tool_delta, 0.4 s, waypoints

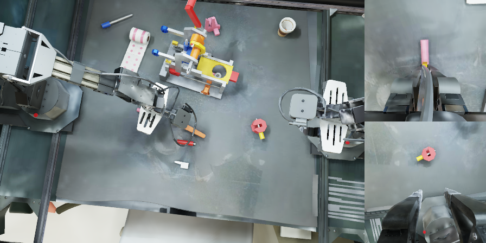R 301 677 129, -24 97 10, 14 -6 99, 31. L -93 901 194, -5 100 1, 35 1 94, 3. Camera 919, 1 98 19, 100 -1 0

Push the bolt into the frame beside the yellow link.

R588463533444521498498 L466500409508496457497
